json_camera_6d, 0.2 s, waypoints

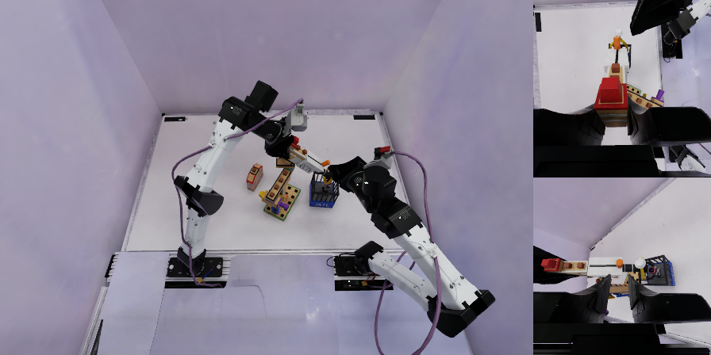R 226 -27 793, -20 -65 73, 74 39 54, 35. L 69 -83 792, 77 36 52, -4 85 -52, 31. Camera 953, -2 -51 -86
{"right": {"position": [0.226, -0.027, 0.793], "rotation": [0.640, -0.653, -0.406, 0.743, 0.389, 0.544], "gripper": 0.035}, "left": {"position": [0.069, -0.083, 0.792], "rotation": [0.633, -0.379, -0.675, -0.045, 0.852, -0.521], "gripper": 0.031}}

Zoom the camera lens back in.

{"right": {"position": [0.223, -0.038, 0.792], "rotation": [0.631, -0.641, -0.438, 0.750, 0.360, 0.554], "gripper": 0.034}, "left": {"position": [0.069, -0.080, 0.798], "rotation": [0.652, -0.371, -0.661, -0.046, 0.851, -0.523], "gripper": 0.000}}
